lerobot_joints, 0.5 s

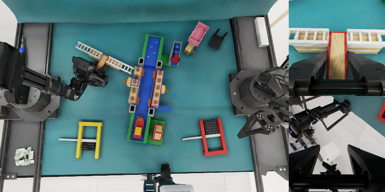R joints 59 -55 55 -32 45 148, -167 -284 261, -43 68 -60, 6 -64 -77, 49. L joints -4 16 65 -72 -57 10, 145 197 28, 77 -39 -50, -45 -89 0, 31. Camera -164 7 800, 21 0 -98, -2 -100 0
{"right_j1.pos": 59.1, "right_j2.pos": -55.2, "right_j3.pos": 54.6, "right_j4.pos": -31.9, "right_j5.pos": 45.0, "right_j6.pos": 148.4, "right_grip.pos": 76, "left_j1.pos": -4.3, "left_j2.pos": 16.4, "left_j3.pos": 64.6, "left_j4.pos": -72.3, "left_j5.pos": -56.9, "left_j6.pos": 9.6, "left_grip.pos": 48}

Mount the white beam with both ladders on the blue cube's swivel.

{"right_j1.pos": 59.1, "right_j2.pos": -55.2, "right_j3.pos": 54.6, "right_j4.pos": -31.9, "right_j5.pos": 45.0, "right_j6.pos": 148.4, "right_grip.pos": 76, "left_j1.pos": -4.3, "left_j2.pos": 11.4, "left_j3.pos": 65.0, "left_j4.pos": -75.2, "left_j5.pos": -55.6, "left_j6.pos": 14.9, "left_grip.pos": 24}
